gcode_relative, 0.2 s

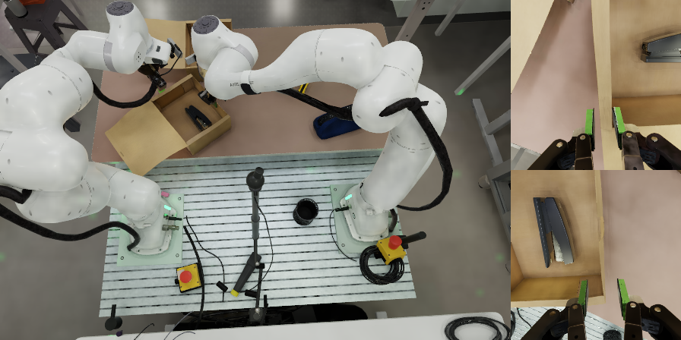R 334 118 123, 0 0 -100, 59 -81 0, 34. L 402 333 126, 0 0 -100, -81 -59 0, 21. Camera -295 28 1081, 35 -2 -94, -6 -100 0

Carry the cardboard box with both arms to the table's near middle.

T1 G91 G1 X0.0 Y-0.8 Z-8.1 A0.0 B0.0 C0.0 S33.2
T2 G91 G1 X3.0 Y-1.1 Z-8.0 A0.0 B0.0 C0.0 S20.4
